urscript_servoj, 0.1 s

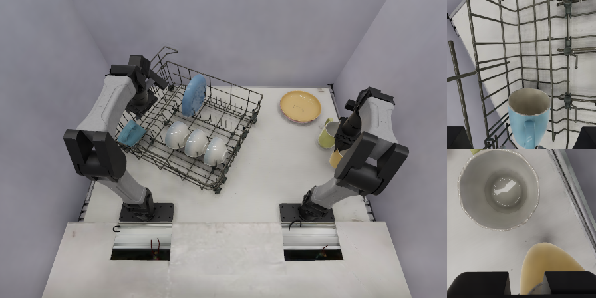R joints -27 86 71 -69 2 1, 206 -417 136, 7 -8 -99, -48 -87 3, 4. L joints -4 92 88 -68 -18 31, 318 354 206, 33 29 -90, -46 -78 -42, 36. Camera -191 10 855, 49 0 -87, 0 -100 0
servoj([-0.4763, 1.5040, 1.2351, -1.2026, 0.0327, 0.0247]) # right
rq_move(240) # right
servoj([-0.0771, 1.6034, 1.5387, -1.1837, -0.3188, 0.5331]) # left
rq_move(132) # left

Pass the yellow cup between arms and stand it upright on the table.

servoj([-0.4827, 1.5284, 1.2087, -1.1655, 0.0323, 0.0431]) # right
rq_move(255) # right
servoj([-0.0705, 1.6127, 1.4885, -1.2248, -0.3207, 0.5200]) # left
